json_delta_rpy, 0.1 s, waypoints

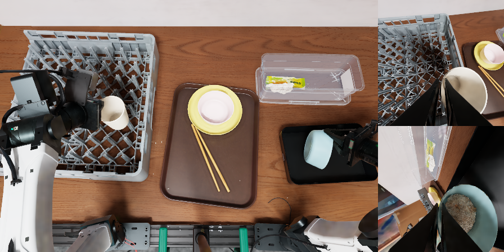R 280 -362 124, 63 52 -58, -57 -20 -80, 6. L 327 272 215, 60 -21 -77, -24 -97 7, 9. Camera 63 34 791, 34 1 -94, 0 -100 -1

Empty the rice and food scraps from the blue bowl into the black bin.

{"right": {"position": {"x": 4.5, "y": -21.4, "z": 5.8}, "rotation": {"roll": 19.9, "pitch": -4.7, "yaw": -4.9}, "grip": 0.00}, "left": {"position": {"x": -0.1, "y": -0.6, "z": -0.1}, "rotation": {"roll": -0.1, "pitch": 0.0, "yaw": 0.2}, "grip": 0.00}}
